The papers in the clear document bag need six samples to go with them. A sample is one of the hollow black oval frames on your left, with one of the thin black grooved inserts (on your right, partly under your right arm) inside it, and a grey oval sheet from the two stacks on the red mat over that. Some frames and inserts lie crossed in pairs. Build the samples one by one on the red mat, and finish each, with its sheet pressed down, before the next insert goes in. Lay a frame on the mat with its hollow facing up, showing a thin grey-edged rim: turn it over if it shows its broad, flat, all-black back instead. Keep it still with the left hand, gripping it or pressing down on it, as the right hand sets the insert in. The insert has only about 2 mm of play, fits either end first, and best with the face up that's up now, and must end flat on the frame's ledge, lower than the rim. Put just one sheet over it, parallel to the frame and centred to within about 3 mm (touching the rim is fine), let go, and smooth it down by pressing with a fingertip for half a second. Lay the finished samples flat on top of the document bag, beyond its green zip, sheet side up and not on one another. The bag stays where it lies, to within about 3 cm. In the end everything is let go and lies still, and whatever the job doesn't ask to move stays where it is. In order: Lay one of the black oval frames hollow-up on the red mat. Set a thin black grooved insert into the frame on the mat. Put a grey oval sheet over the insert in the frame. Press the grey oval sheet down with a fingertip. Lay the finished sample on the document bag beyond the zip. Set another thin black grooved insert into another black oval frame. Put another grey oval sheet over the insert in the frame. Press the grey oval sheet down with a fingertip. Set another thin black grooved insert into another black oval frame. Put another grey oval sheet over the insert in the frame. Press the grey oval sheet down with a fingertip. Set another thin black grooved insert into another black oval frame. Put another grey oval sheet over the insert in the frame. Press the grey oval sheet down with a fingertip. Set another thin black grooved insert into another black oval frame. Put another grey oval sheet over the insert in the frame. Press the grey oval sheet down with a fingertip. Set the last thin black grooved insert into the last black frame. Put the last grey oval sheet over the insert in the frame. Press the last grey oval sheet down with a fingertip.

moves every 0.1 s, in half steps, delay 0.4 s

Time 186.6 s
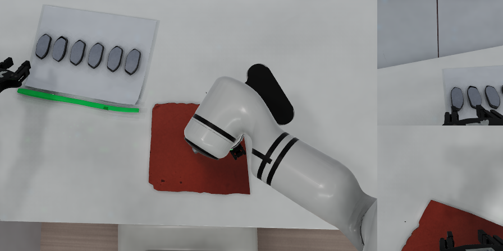C581 R497693263500600500551500414045e539594236 L378693306514573567598500480037e348592219

hold
hold
hold
hold
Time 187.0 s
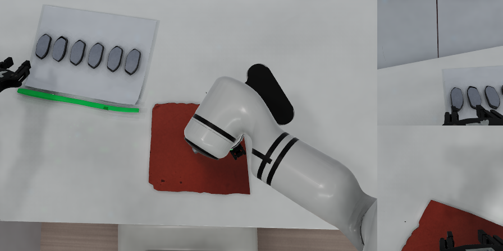C581 R497693263500600500551500414045e539594236 L378692306514573567598500480037e348592219

hold
hold
hold
hold
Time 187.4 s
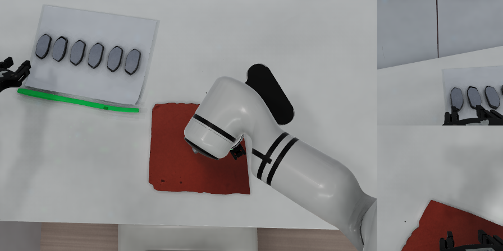C581 R497693263500600500551500414045e539594236 L378692306514573567598500480037e348592219

done
